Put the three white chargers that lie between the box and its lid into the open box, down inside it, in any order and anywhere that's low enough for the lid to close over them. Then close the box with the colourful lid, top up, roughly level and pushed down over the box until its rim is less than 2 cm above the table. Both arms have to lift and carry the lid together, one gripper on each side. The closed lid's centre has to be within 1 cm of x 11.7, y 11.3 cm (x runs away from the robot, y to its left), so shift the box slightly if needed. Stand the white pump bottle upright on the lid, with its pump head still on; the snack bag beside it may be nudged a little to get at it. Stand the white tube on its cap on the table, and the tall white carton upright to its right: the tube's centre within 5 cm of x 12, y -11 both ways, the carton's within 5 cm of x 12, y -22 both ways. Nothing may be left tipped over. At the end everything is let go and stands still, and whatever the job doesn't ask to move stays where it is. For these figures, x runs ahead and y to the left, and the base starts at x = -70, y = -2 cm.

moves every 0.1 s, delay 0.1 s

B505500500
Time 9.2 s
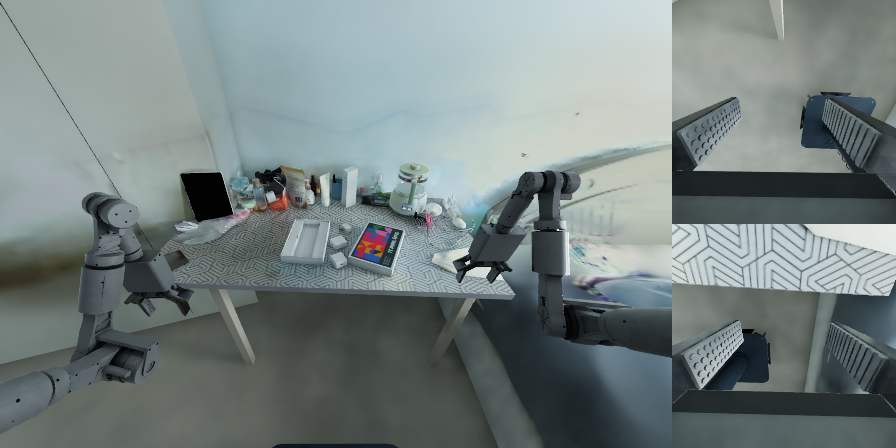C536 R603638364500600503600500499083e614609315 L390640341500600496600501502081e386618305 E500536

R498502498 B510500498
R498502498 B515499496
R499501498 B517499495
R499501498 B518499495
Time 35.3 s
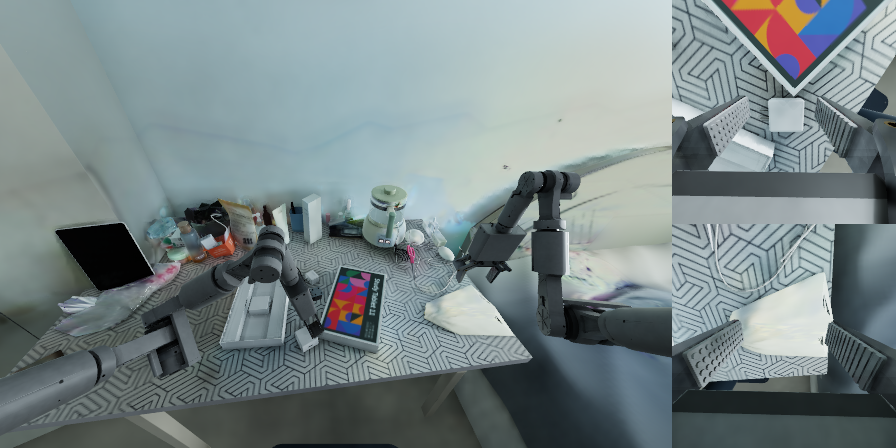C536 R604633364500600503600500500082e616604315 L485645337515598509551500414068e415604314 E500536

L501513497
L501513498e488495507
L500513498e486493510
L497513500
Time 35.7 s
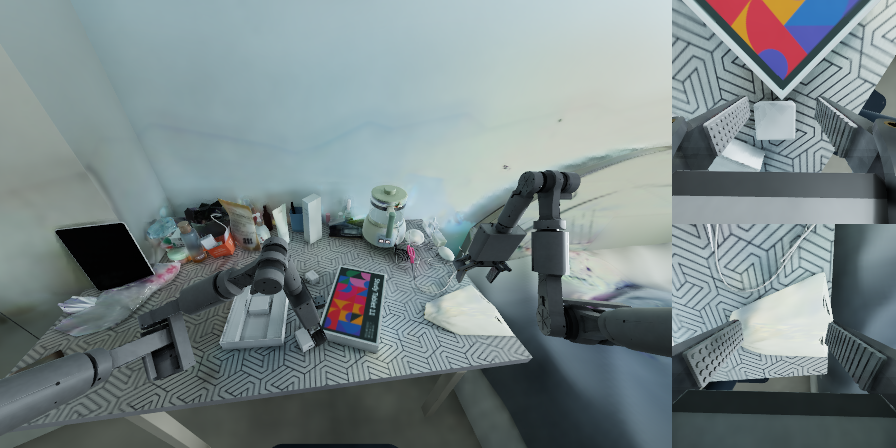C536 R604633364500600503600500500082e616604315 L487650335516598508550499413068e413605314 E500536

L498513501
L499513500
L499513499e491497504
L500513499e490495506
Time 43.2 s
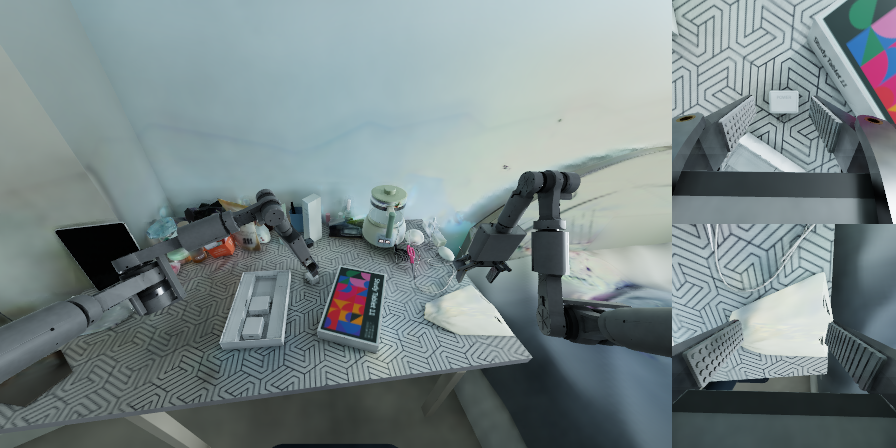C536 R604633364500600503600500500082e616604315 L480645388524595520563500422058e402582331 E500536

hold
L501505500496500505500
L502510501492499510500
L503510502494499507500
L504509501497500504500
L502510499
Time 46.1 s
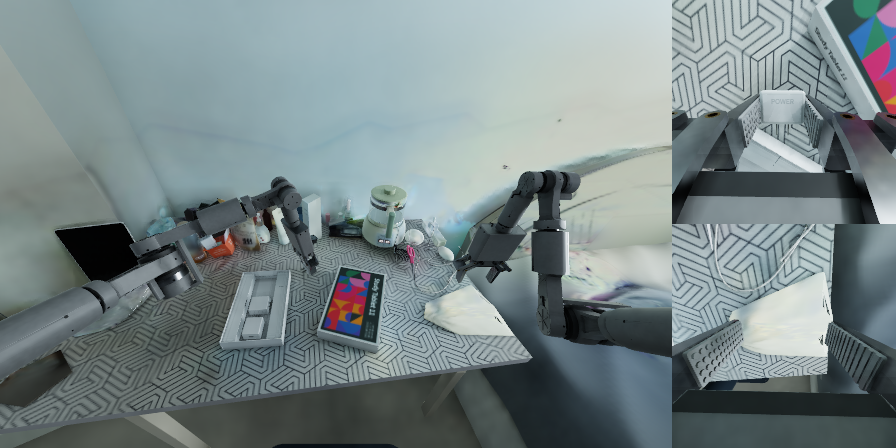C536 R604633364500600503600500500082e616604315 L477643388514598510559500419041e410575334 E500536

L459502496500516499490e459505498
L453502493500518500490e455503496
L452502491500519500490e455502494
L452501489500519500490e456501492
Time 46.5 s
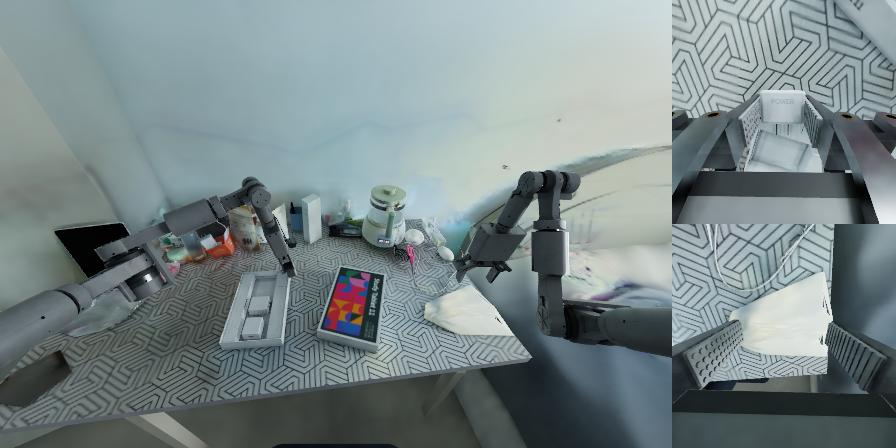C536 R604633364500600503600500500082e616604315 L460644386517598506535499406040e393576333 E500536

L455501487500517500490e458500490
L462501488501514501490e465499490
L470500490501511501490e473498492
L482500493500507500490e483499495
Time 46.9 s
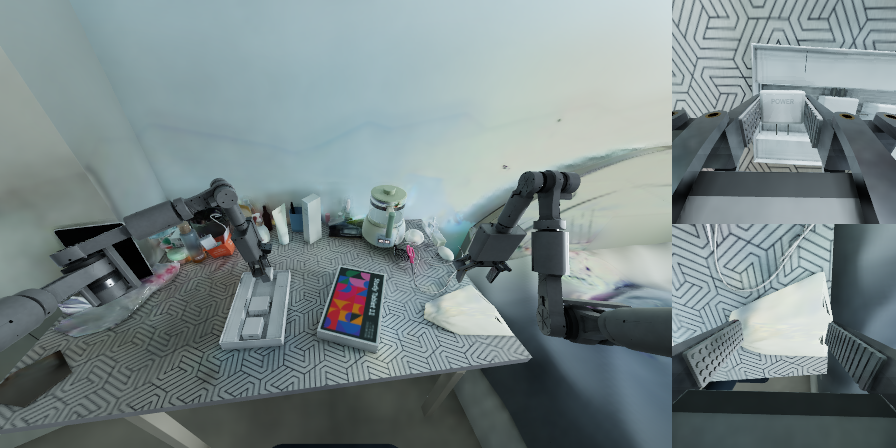C536 R604633364500600503600500500082e616604315 L443644380518598502510500401040e377576330 E500536

L493500498e494500498
hold
hold
hold
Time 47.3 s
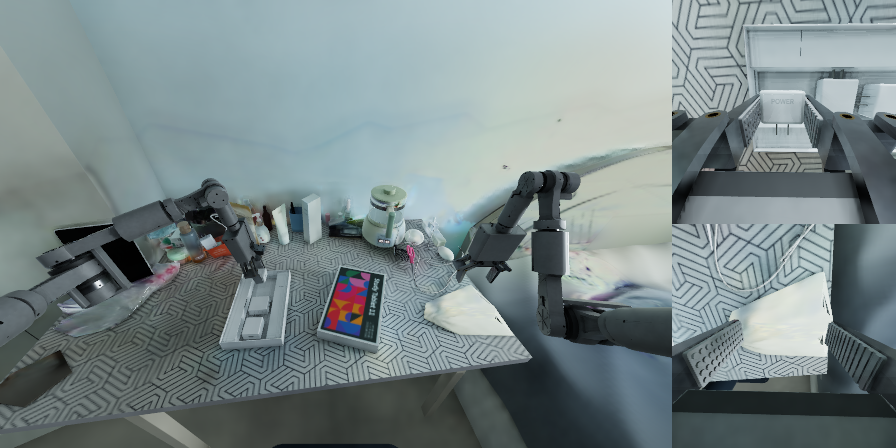C536 R604633364500600503600500500082e616604315 L439644379518598502507500400040e373576329 E500536

hold
L503504499
L506509498
L504511498
L503512499
L502512499
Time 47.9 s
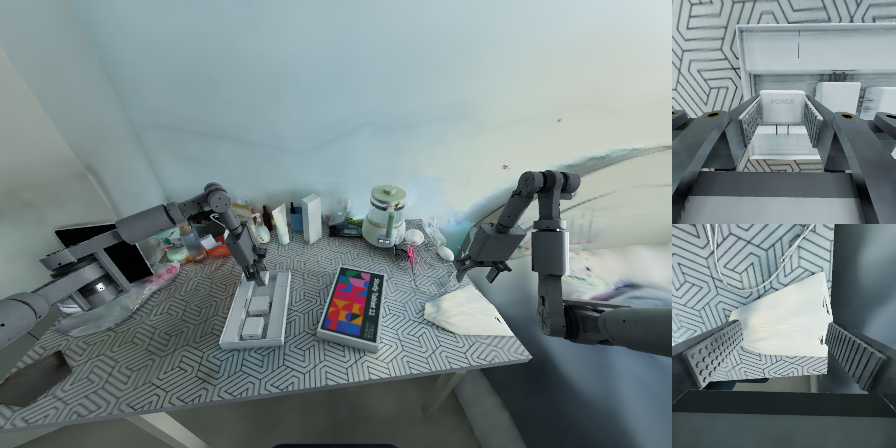C536 R604633364500600503600500500082e616604315 L441647379518598501506500400041e374577328 E500536

L500513499
L500513500
L500513500
L500512499
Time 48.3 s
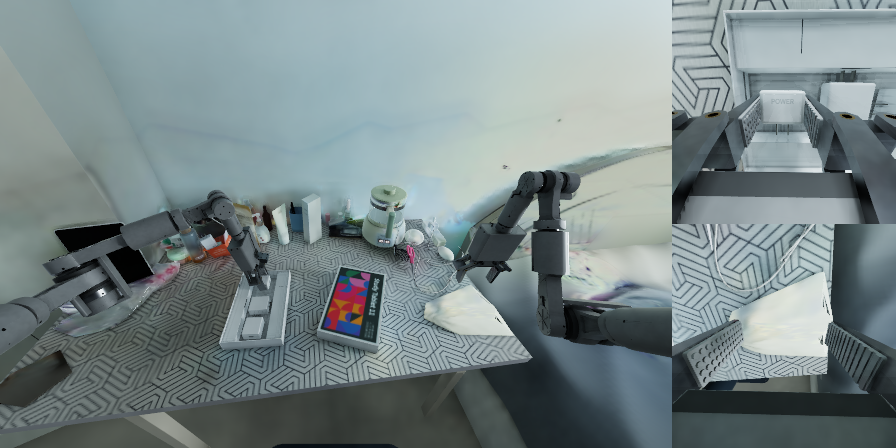C536 R604633364500600503600500500082e616604315 L441652379518598501506500400041e375580327 E500536

L500512499
L500508500500500500514
L500503500500500500508
L500500500500500500505
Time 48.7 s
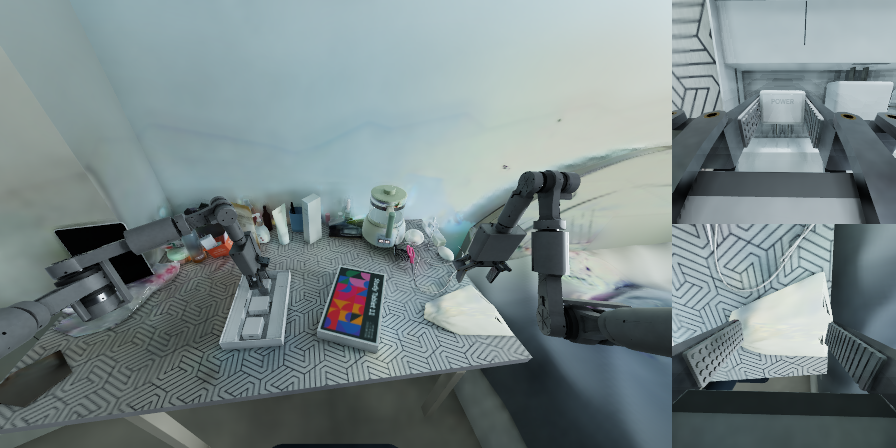C536 R604633364500600503600500500082e616604315 L441656378518598501506500400044e375581326 E500536

hold
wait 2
L500488500
L500475500
L500470501500500500533
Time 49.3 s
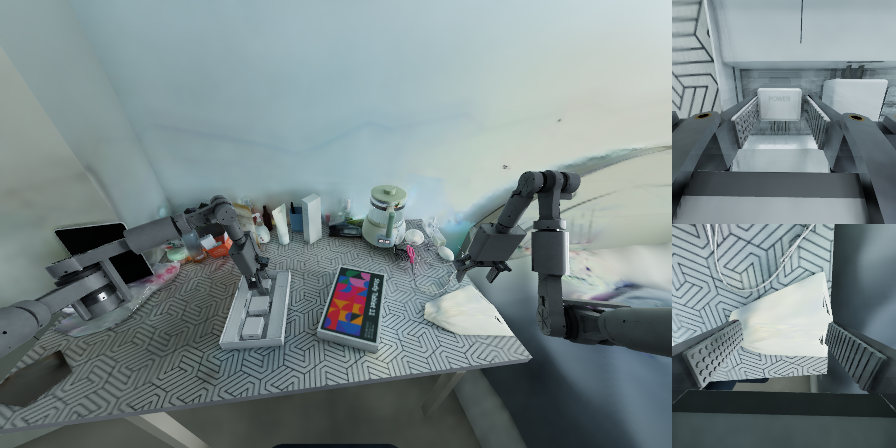C536 R604633364500600503600500500082e616604315 L441654378517598501506500400047e375580327 E500536

L501470501500500500533
L501483501501500500524
L501496502501500500507
hold
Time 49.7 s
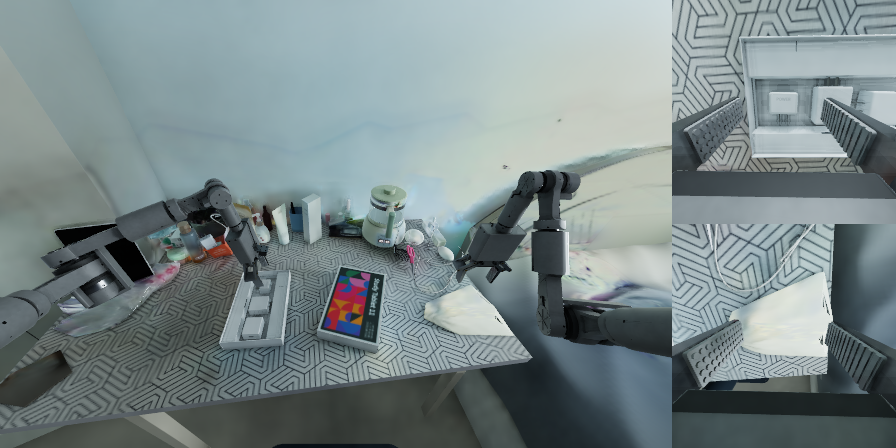C536 R604633364500600503600500500082e616604315 L442644378518598501506500400078e375576329 E500536

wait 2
L511501498499502497500e504503500
L541505493498508490500e515509501
L573506487497515482500e528516501
L590505481497518478500e537520501
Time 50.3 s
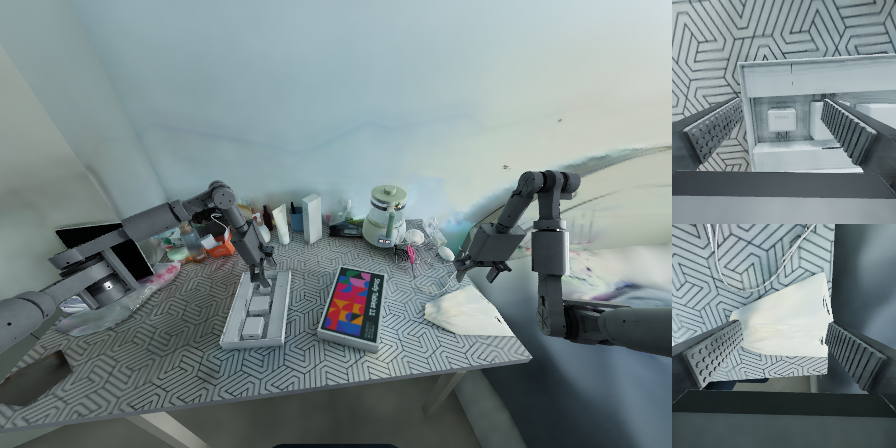C536 R604633364500600503600500500082e616604315 L453645377528596498497499400078e379578329 E500536

L593501479497516477500e540520499
L577498480498512480500e534516497
L549498486499507487500e522511497
L519499494500503496500e510504499
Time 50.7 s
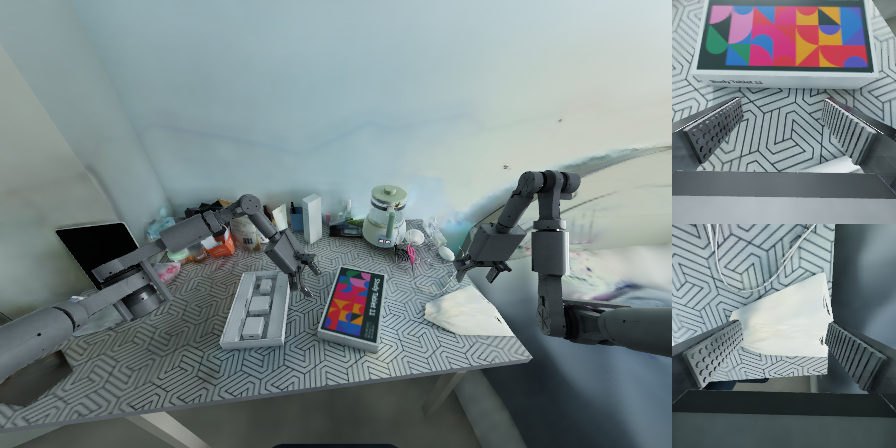C536 R604633364500600503600500500082e616604315 L489645368554583486475500403078e393585329 E500536

L503500499
hold
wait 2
R499501502501498500500e501501499
R496504508504492500500e504502497
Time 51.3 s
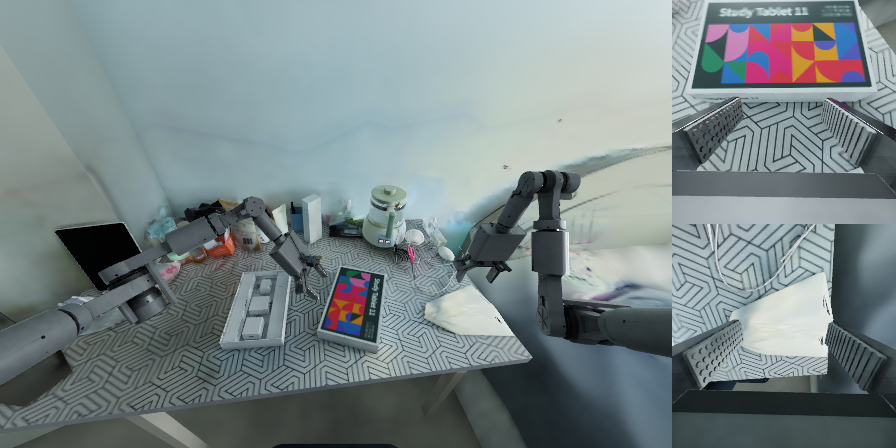C536 R604633364500600504600500500082e617604315 L492645367556582485473501404078e395587328 E500536

R490507516507484499500e508503494
R481510520510477499500e512504492
R471512520512471501500e515505489
R460514516512467502500e517505487
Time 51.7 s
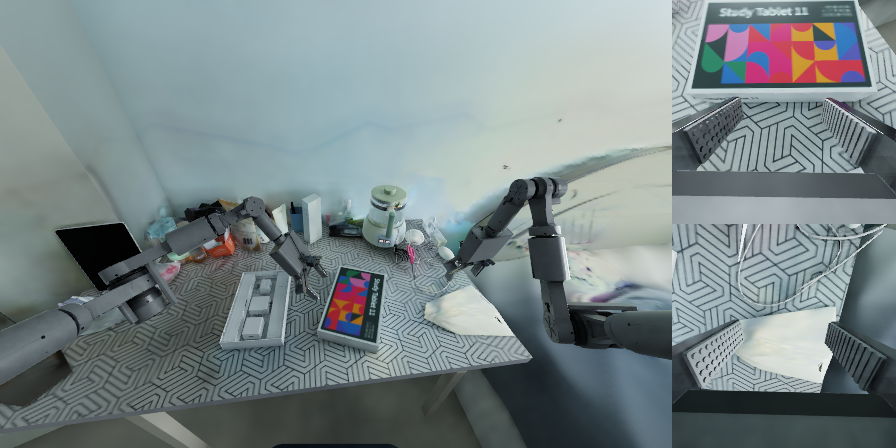C536 R596636372496599516596499529082e620606312 L492645367556582485473501404078e395587328 E500536

R449515508511466504500e518504487
R442514498510466507500e519504486
R438514485509467508500e520504484
R437513474508469510500e520503484
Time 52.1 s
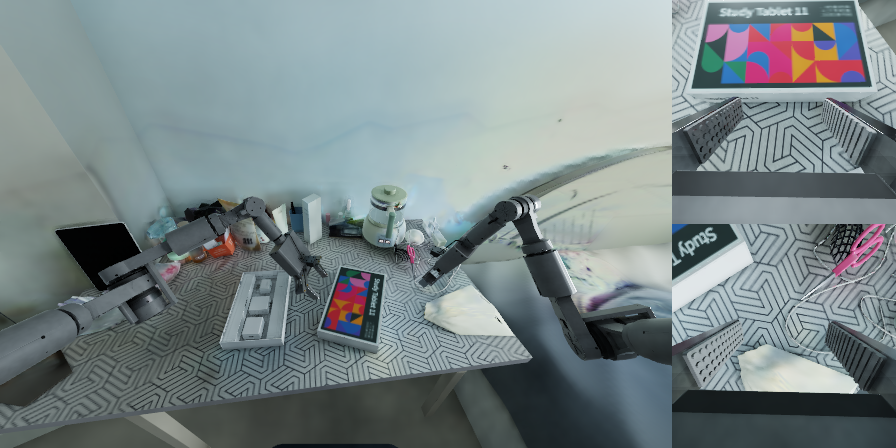C536 R572641374476593527568496573082e628608307 L492645367556582485473501404078e395587328 E500536

R440510465505472511500e519502485
R448507462503477511500e515501487
R460504465502482510500e513501488
R471502473501488508500e510500491
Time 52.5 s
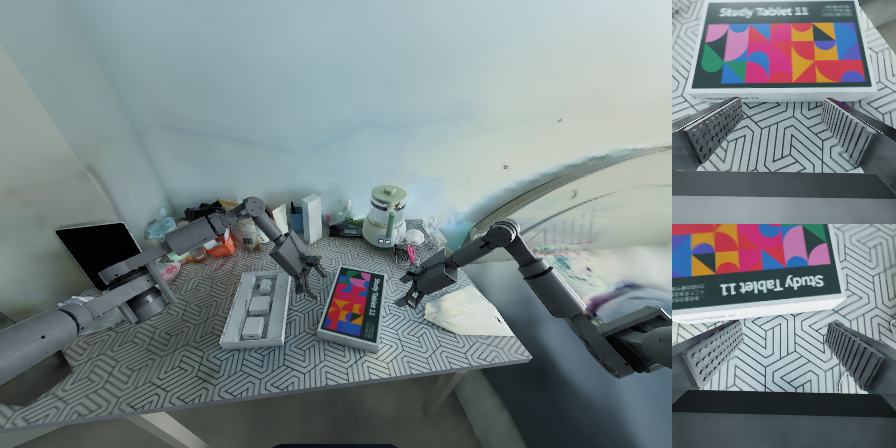C536 R547644360451585520535498594082e634608301 L492645367556582485473501404078e395587328 E500536

R484501483500493505500e506500495
R495501493500497502500e502500498
hold
hold
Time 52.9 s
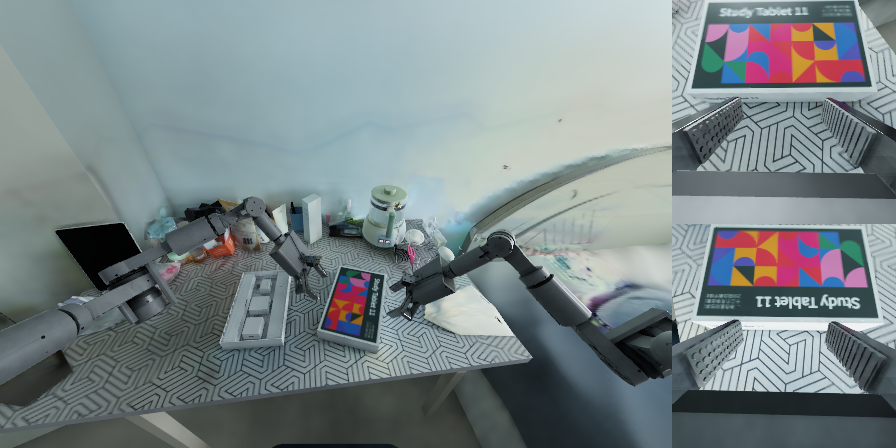C536 R541645354444582515526500596082e637609299 L492645367556582485473501404078e395587328 E500536

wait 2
R500505500 L501505501
R499509501 L503509501
R499511501 L503511500
R499512500 L503511499
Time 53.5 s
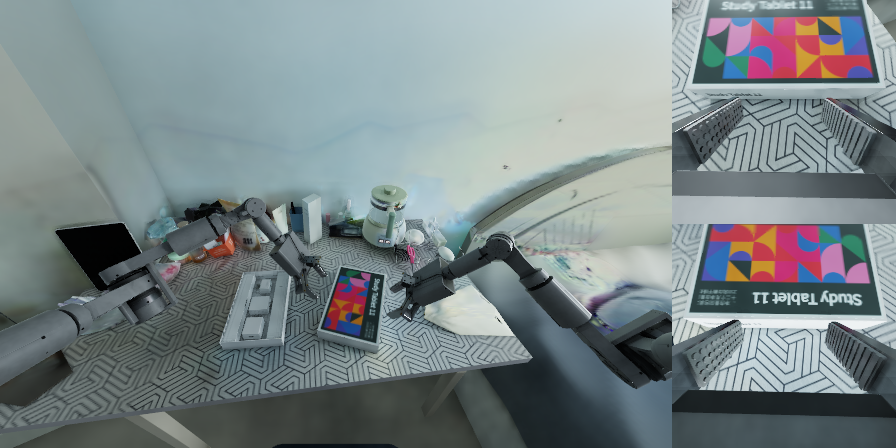C536 R541647355444582516526499596082e637609298 L491647368556582486474501403078e395587328 E500536

R500512500 L503511499
R499511500 L503511500
R499511500 L502511500
R499511500 L502511500
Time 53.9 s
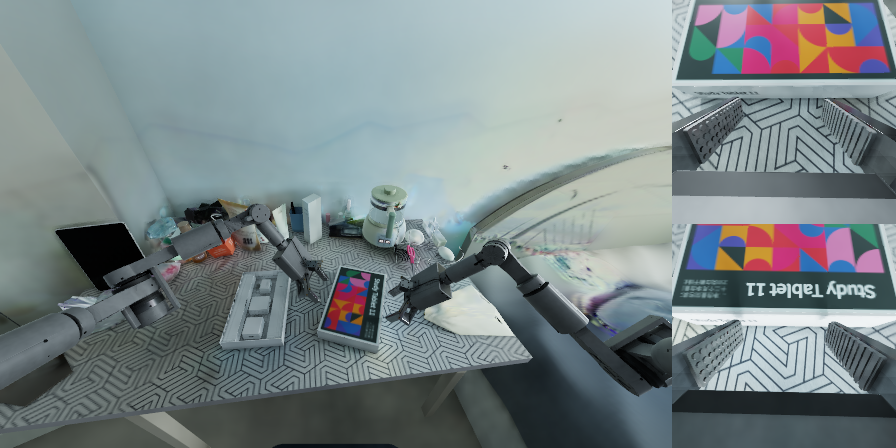C536 R541652355444582516526499596082e637611296 L493651368556582486474501403078e397589327 E500536

R499511501e502500499 L503511500
R499511501e502499499 L503511499
R496508500 L506507498
R493503502 L508503497
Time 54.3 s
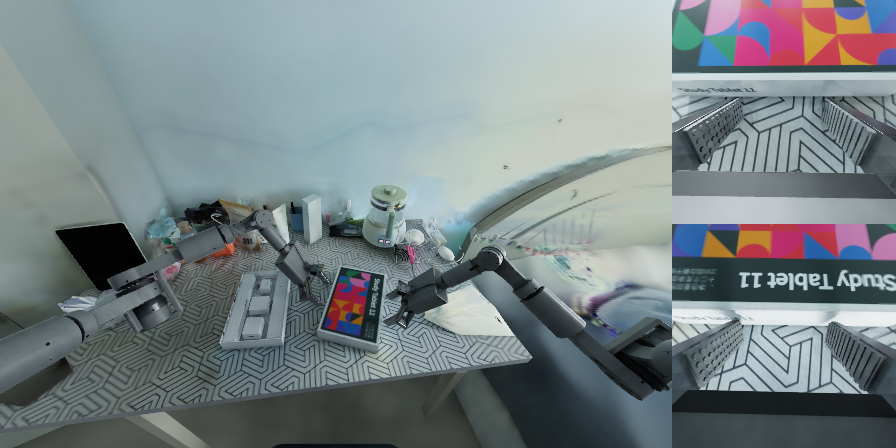C536 R540656355444582516526499597082e636611295 L494656368556582486474501403078e399590327 E500536

R492500502 L508500497
R492500502 L507500498
R496500501 L504500499
hold
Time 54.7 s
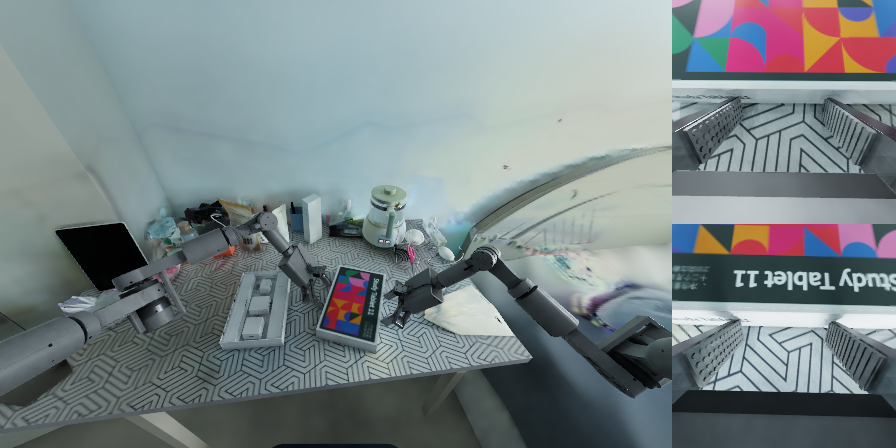C536 R538657356445582516526499596082e634611296 L495657368555582486474501403078e400590326 E500536

R488485501500498500500 L489486498499498500500
R476471502500496500500 L477471496499496499500
R465469505501494500500 L466470497501494499500
R460472506501493500500 L459475496500493500500
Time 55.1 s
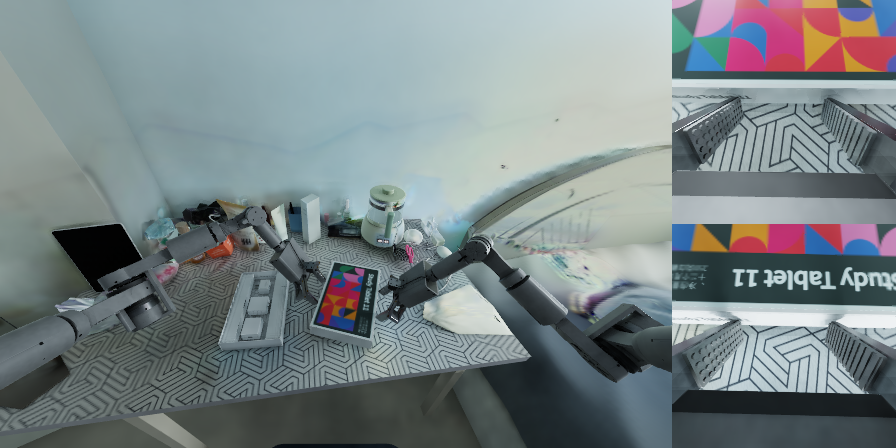C536 R532650356445583513523500597082e629609303 L489649367555582488478501403079e392589326 E500536

R458473506500493501500 L456478495499492500500
R457473505500493501500 L458476495500492500500
R457473505500493501500 L458477494500493500500
R456473505500493501500 L457476494500493500500
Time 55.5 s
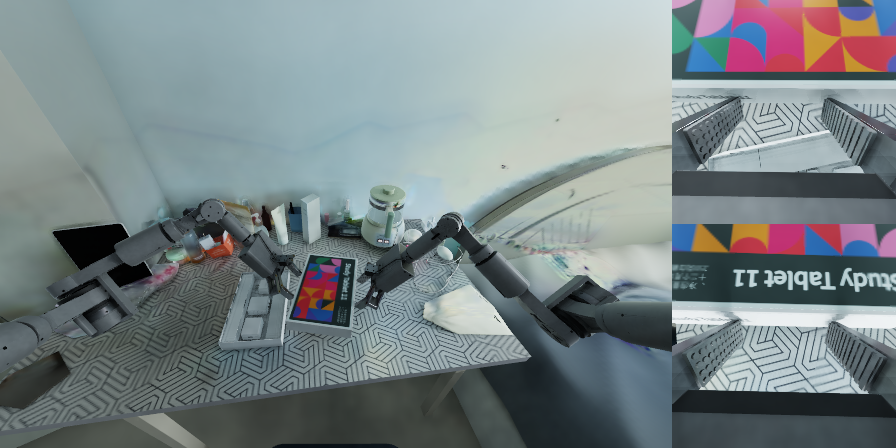C536 R515640358444583507512500599082e614603315 L471639364556583494488500401079e373588321 E500536

R458474505501493500500 L459476495500492500500
R456472505501493500500 L458475495500492500500
R475484502500496501500 L476487498500495500500
R493495500 L494498500
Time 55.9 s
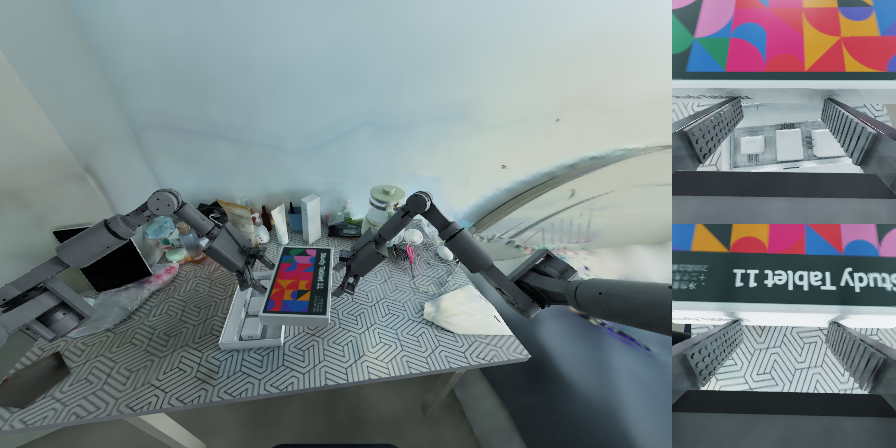C536 R498630360444583502502499600082e600595324 L454629362556583500498501400079e358585315 E500536

hold
hold
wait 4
R494502501 L497501500
R489505501499499501500 L491503500
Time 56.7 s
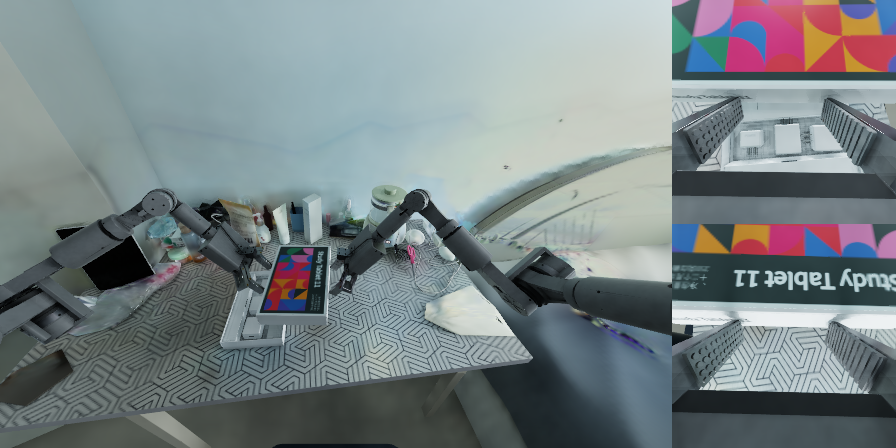C536 R497629361443582502502499600082e598595324 L453629362556583500499501400079e357585314 E500536

R487505500 L489504499499499501500
R487505501499499501500 L489504499499498501500
R487505501 L489504500
R487505501499499501500 L489504500499499501500
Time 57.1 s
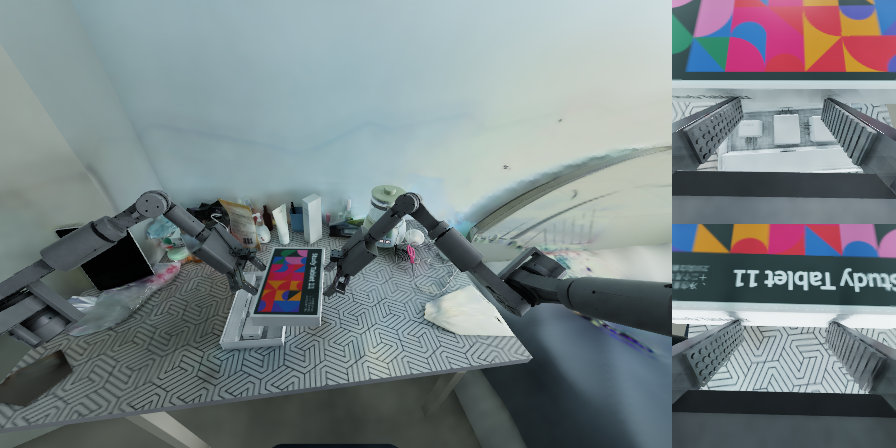C536 R492632361443582500500500600082e594595324 L448631362555583500501500400079e354585312 E500536

R487505500 L489504500
R487505500500499502500 L489503500499499501500
R487504501 L489504499
R487505501499499501500 L489504500499498500500
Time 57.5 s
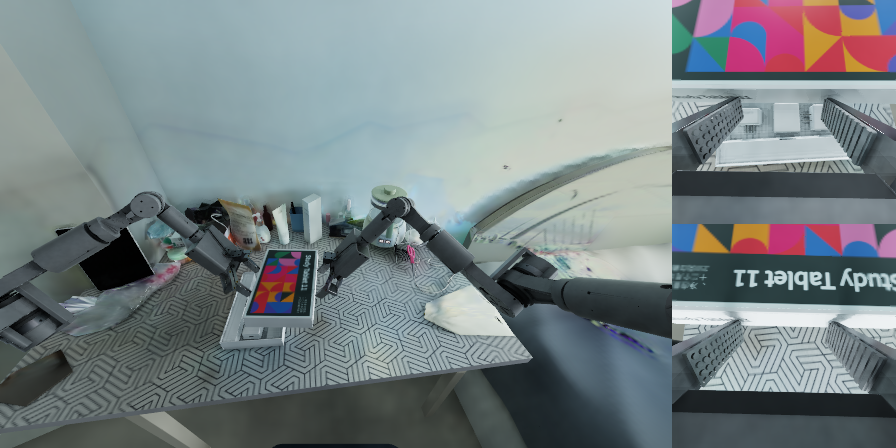C536 R487634362441581498499501600082e590595324 L443633362554584500502499400079e351584311 E500536

R487505500 L489504500
R487505501499499502500 L489504499499498501500
R487505501 L489504499
R487505500499499501500 L489504499499499501500
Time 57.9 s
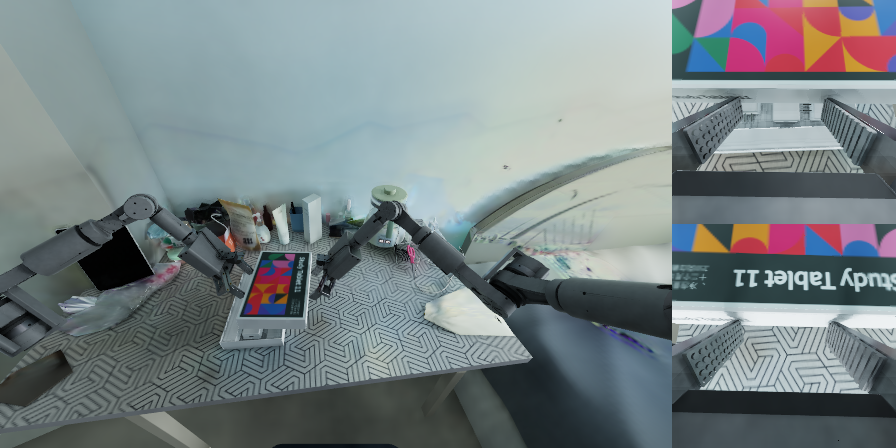C536 R482637362440580496497502600082e586594323 L437634361553585500504498400079e349584308 E500536

R486504500 L488504500499498501500
R486504501500499501500 L489504500
R486505501499498502500 L488504500499498501500
R487505500 L488504499
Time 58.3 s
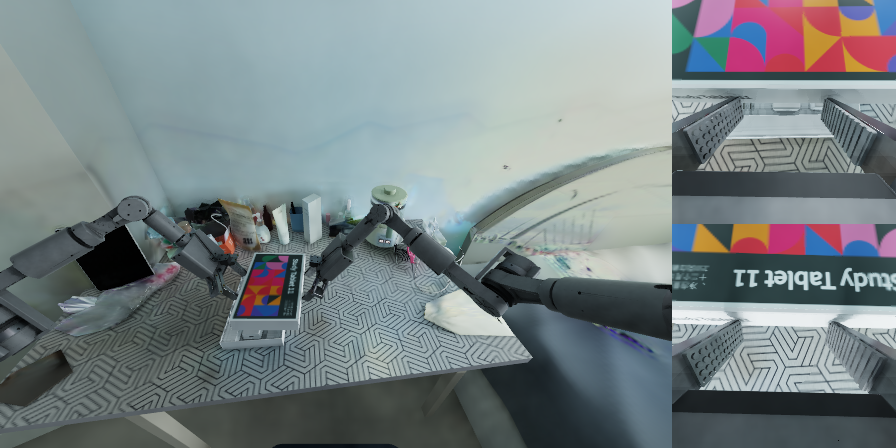C536 R477639363439579494495503600082e582593323 L432636361551586500505497400079e346584306 E500536

R487504500e494493503 L489504499499499501500
R487505500499499501500e494492504 L489504500
R487505502 L489504500499498501500
R487504501500499502500 L489504500
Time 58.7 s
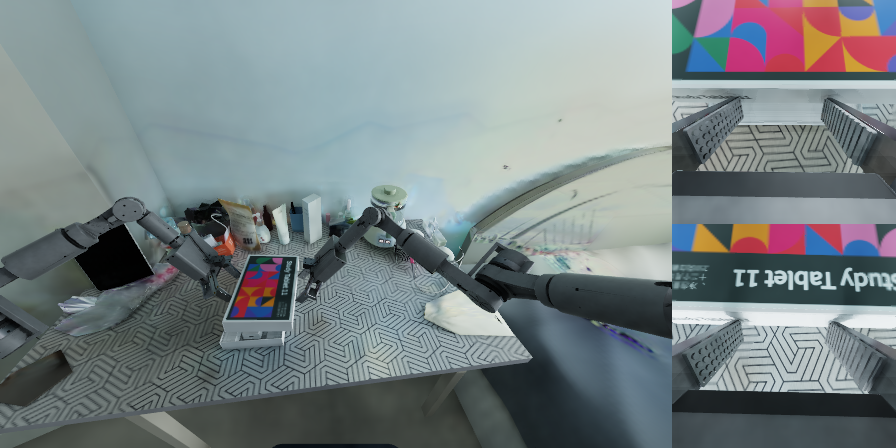C536 R471642363438578493493504600082e578591324 L427638361550587500507496400079e344583304 E500536

R488506500 L490506500
R490509500499499501500 L492509499499499501500
R494511500 L496511499
R498512500e501498502 L500512500
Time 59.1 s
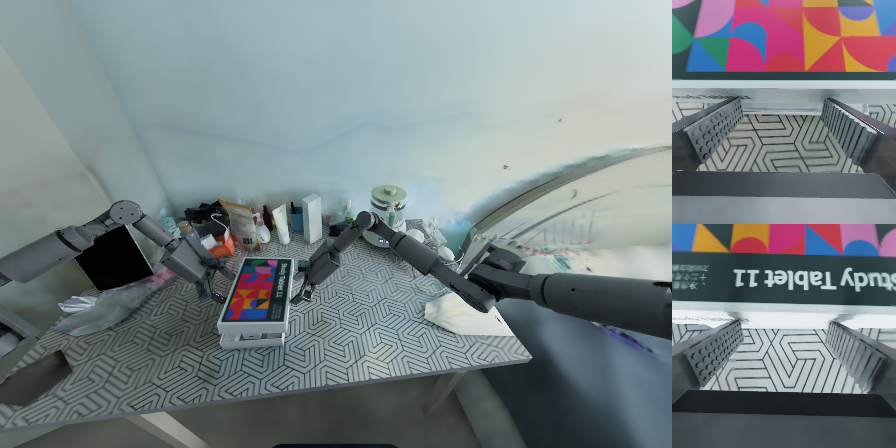C536 R467645363437577491492505600082e575590323 L423641361549587500508496400079e342583302 E500536

R496507496e503498502 L498508497
R495502494 L496503494
R494500493 L495501493
R493500493 L495500493
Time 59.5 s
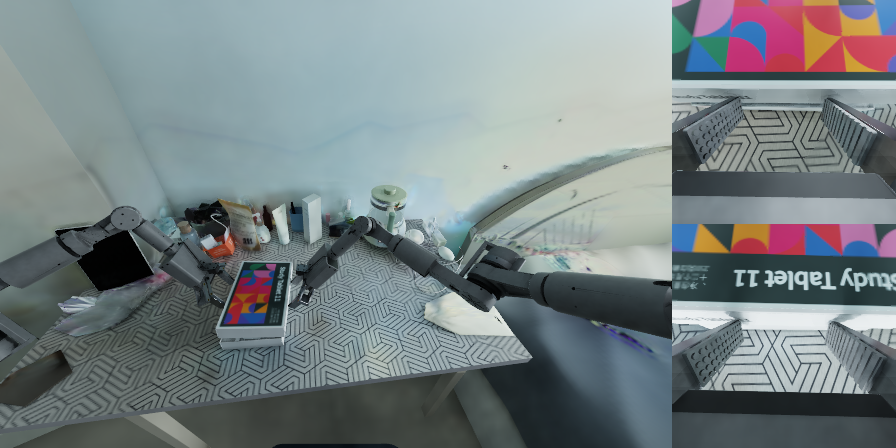C536 R466648362437577491492505600082e574590323 L421644359548588500508495400079e341585300 E500536

R495503495502500498500 L497506496502499497500
R498505498504500496500 L499512499504500495500
R498502499502500497500e501492505 L499510497501500497500
R498502499502500497500e500490506 L499509498501499497500
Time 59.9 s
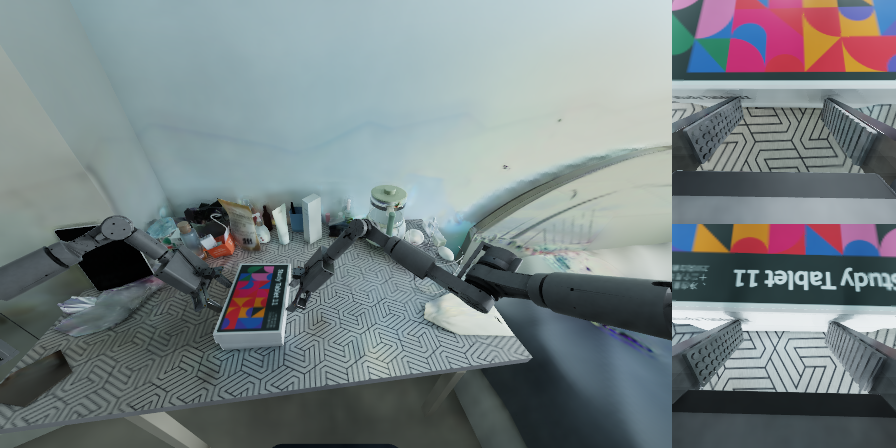C536 R464649361440579494493502600082e573590323 L420647358552586503508499400079e339586295 E500536

R499504500504500495500 L500511500503499495500
R498502499503500497500 L500509498502500496500
R499504501 L500508499
R501509503 L502510503
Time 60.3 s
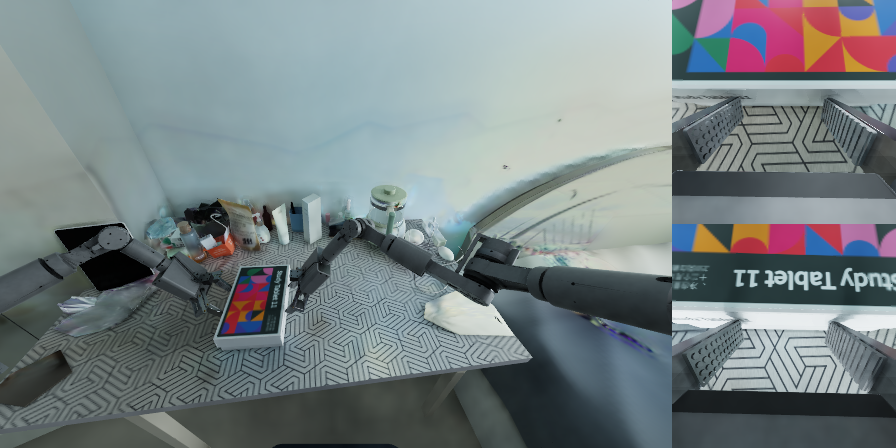C536 R464651360444583497493499600082e573587324 L420650358556583506508502400079e338589290 E500536

R501511503 L503511504
R501511503 L503511503
R500511501e500497502 L502511501
R499511500e500497502 L502512500
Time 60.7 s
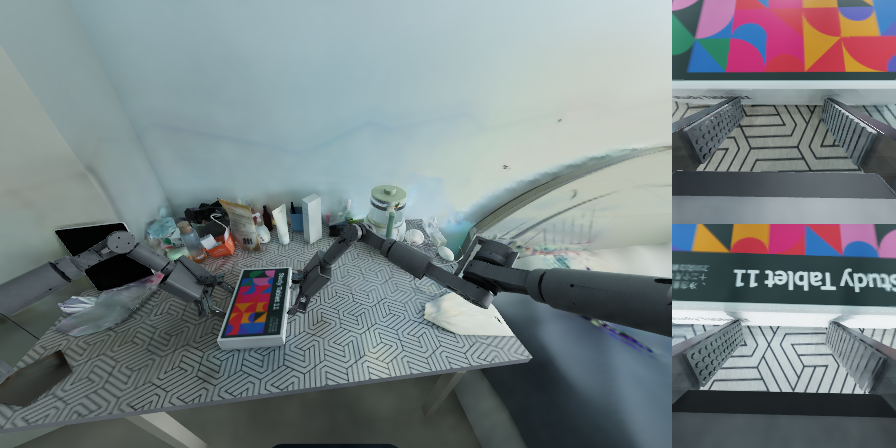C536 R465656362444582497493499600082e573588324 L420655359556583506508502400079e340591290 E500536

R504507501 L498507500
R507502500 L494501499
R509500501 L492500499
R510500501 L490500500
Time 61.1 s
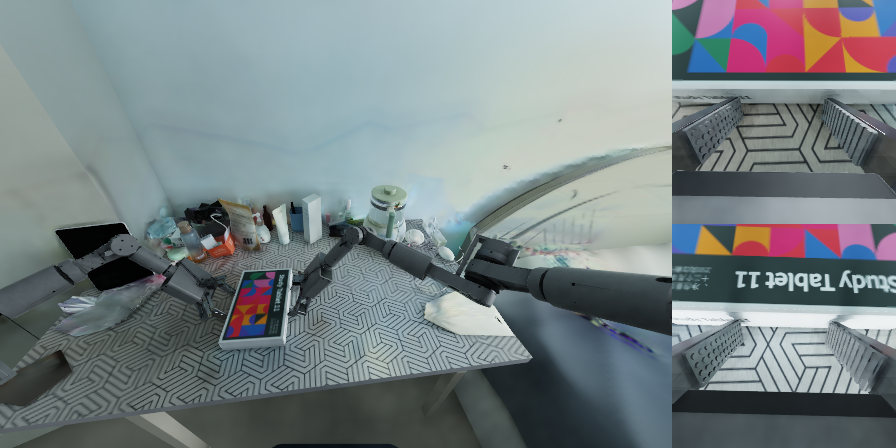C536 R465656362443582497492498600082e575588325 L420657359557582505508501400079e340592290 E500536

R525486503 L494485500
R538473505 L499469500
R544470507 L502464519501495498500
R544469507 L505463538502489496500
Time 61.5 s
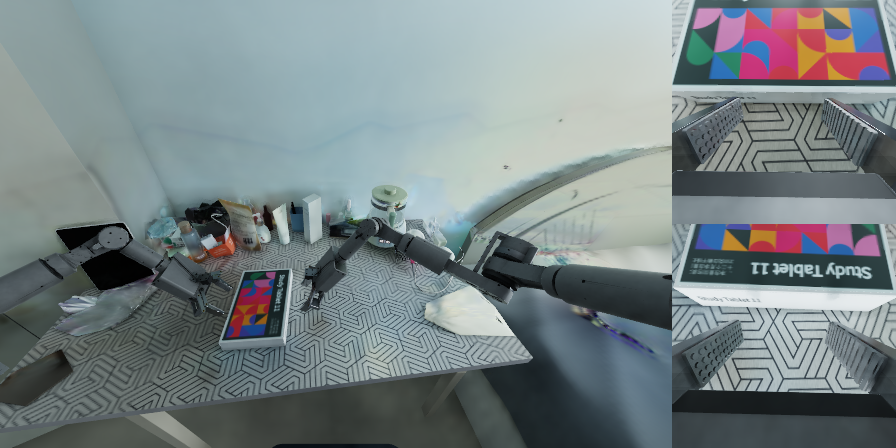C536 R477649362443582496492499600082e586588327 L419649360558581506509501400079e338589291 E500536

R544468507 L506462544503488495500
R544468507 L506462543503489494500
R543469508 L506463542503489494500
R544468507 L507463544503488495500
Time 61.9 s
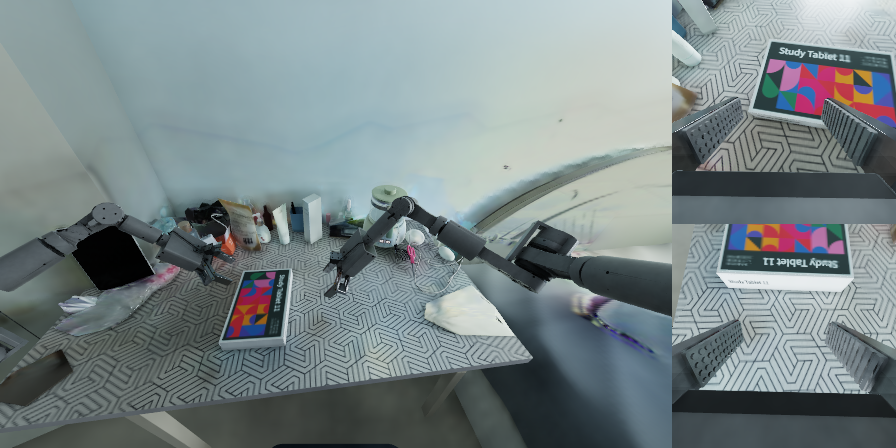C536 R495635364442582496492499600082e603584331 L421633377562576519526502403079e340585298 E500536

R543469507 L507463542503489495500
R543468507 L507462542503489495500
R544468508 L507463542503489495500
R543468507 L507463542503489495500
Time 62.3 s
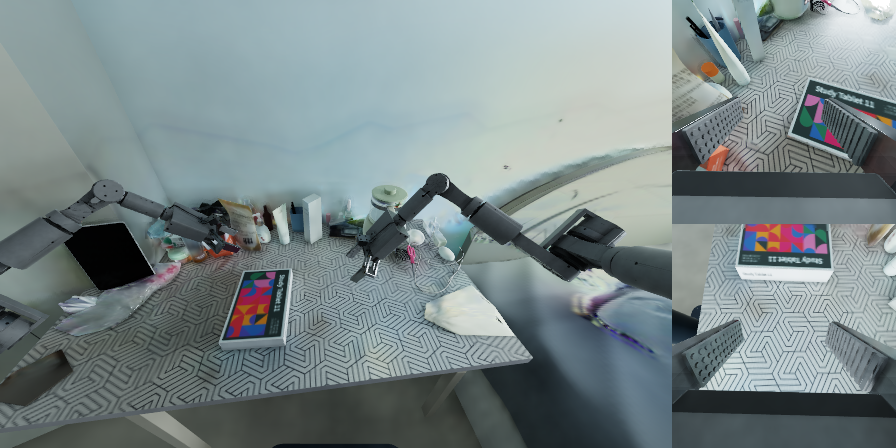C536 R513621366442582496492499600082e618577332 L423617396562571533544504410079e343581305 E500536

R544468507 L507462543503489494500
R543469507 L507462542503489494500
R544468507 L506463542503488495500
R543468507 L507463542503489495500
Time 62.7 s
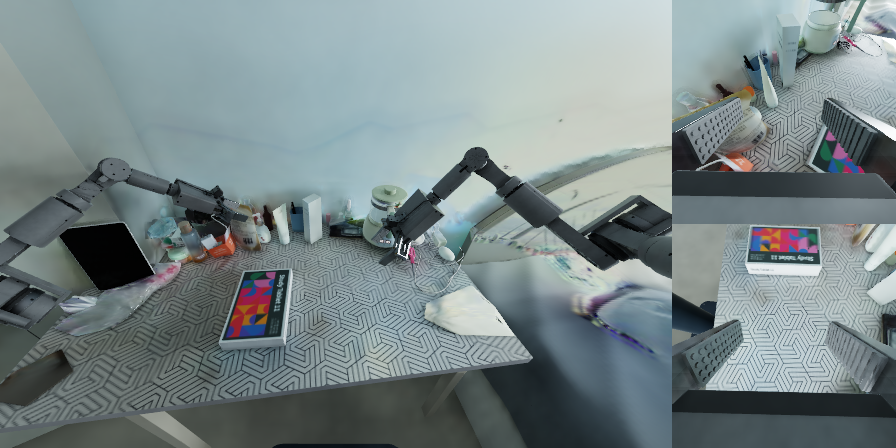C536 R532607369442582496492499600082e632569332 L425601415561564547560503420079e349577314 E500536

R543468507 L508463541503490495500
R543468506 L508462541503489495500
R525482504 L505478523501494497500
R506497502 L502494504
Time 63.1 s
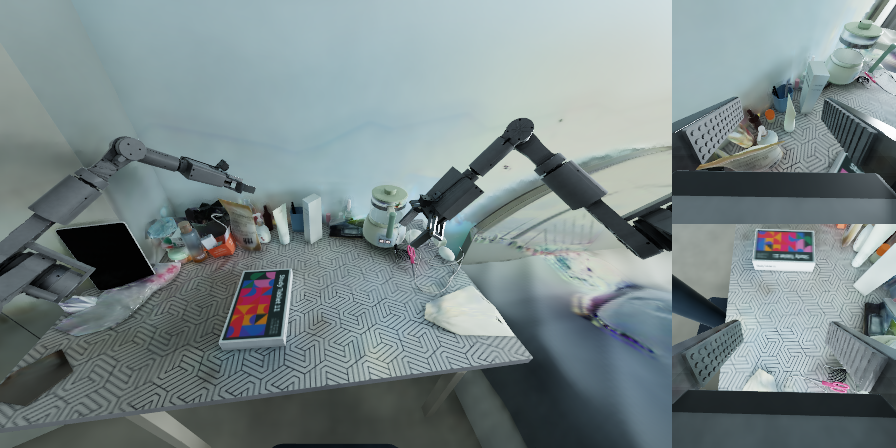C536 R549593371443582497493499600082e642561330 L428585432557557559572501430079e356572322 E500536

L500500500
hold
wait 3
L511508504e507505502
L538527514500499499500e526513510
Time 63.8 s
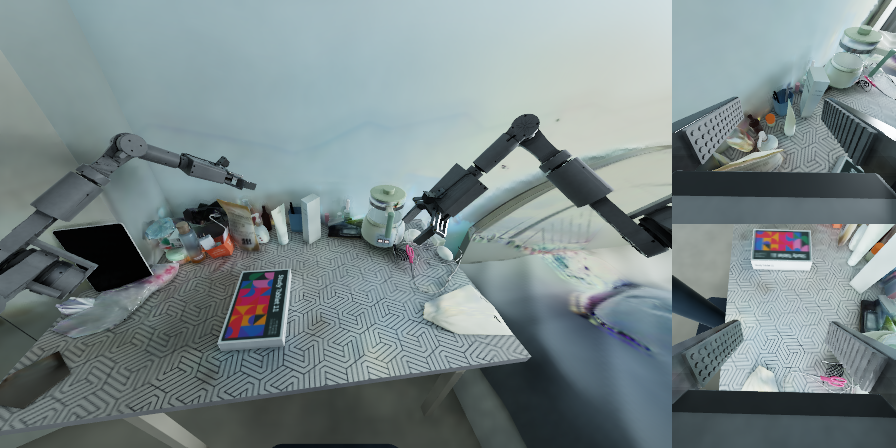C536 R550593371443582497493498600082e643559330 L428585433556557559572501431079e359572323 E500536

L569546519e547520516
L586553515e560521516
L586547506500503500500e558518512
L560530500500503500500e540511507
